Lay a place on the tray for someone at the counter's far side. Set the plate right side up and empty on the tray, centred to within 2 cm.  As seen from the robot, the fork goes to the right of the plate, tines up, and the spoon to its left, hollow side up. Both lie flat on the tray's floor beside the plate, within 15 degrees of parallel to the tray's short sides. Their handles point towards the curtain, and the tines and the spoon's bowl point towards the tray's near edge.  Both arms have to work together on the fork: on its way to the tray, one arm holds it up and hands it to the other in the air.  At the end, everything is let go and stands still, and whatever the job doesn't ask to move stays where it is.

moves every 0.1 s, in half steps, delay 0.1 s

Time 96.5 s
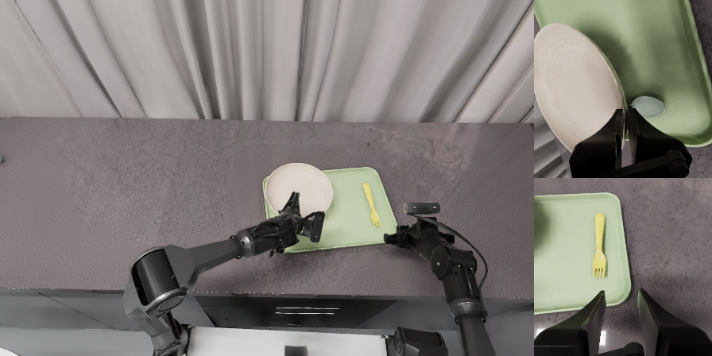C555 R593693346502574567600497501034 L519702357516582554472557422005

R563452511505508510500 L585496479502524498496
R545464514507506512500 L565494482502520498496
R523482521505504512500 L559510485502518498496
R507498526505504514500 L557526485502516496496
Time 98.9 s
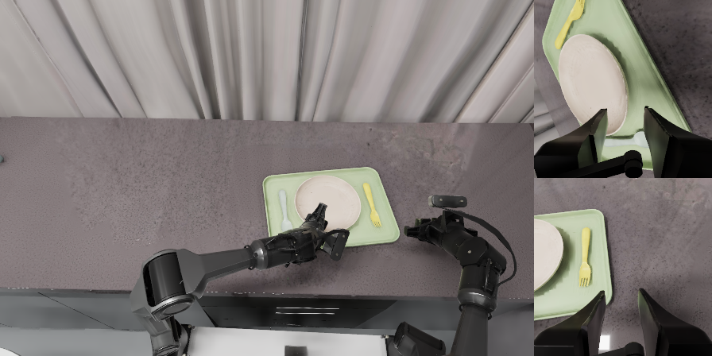C555 R602686347501572569600501497034 L533697346527580553461559430039

L496468496
L496472498502500500500
L496476496
L498476496502500498500
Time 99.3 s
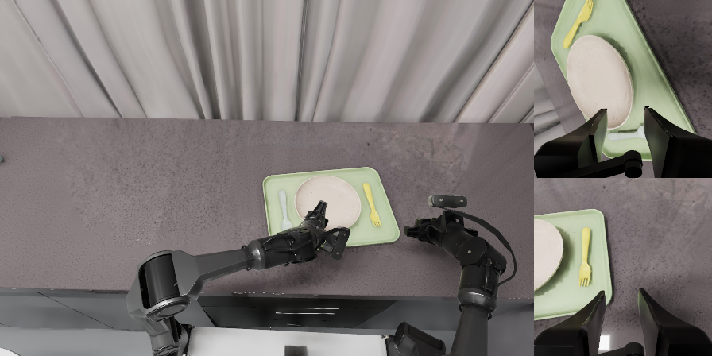C555 R602686347501572569600501497034 L532693346528580554461560431039

L498476496
L498480498
L498486500
L500490500
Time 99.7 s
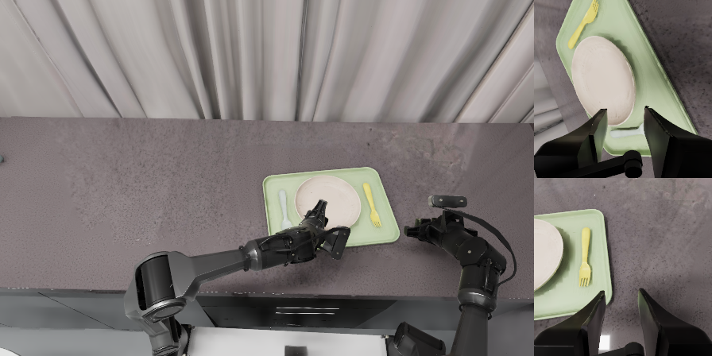C555 R602686347501572569600501497034 L532691345528579554461561431039

L500492500
L500494500
hold
hold
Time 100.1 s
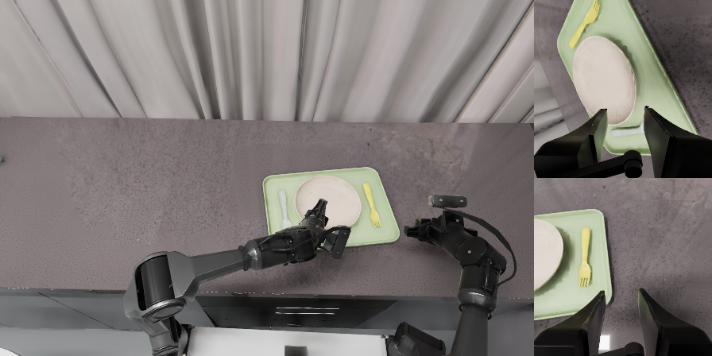C555 R602686347501572569600501497034 L532690345528579554461561431039

hold
hold
hold
hold
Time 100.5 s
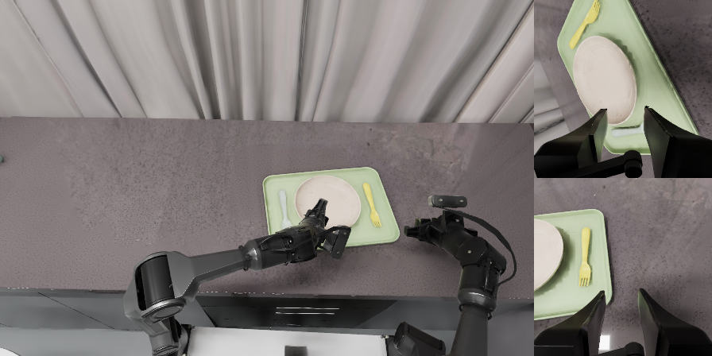C555 R602686347501572569600501497034 L532690345528579554461561431039

hold
hold
hold
hold
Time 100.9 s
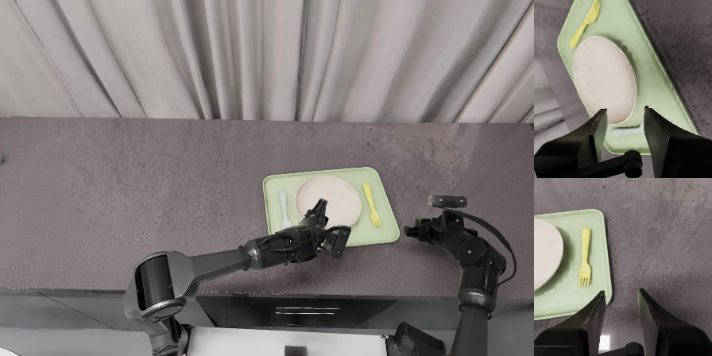C555 R602686347501572569600501497034 L532690345528579554461561431039

hold
hold
hold
hold
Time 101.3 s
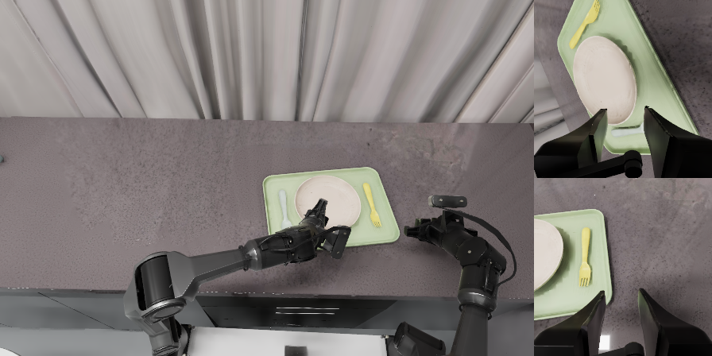C555 R602686347501572569600501497034 L532690345528579554461561431039

done
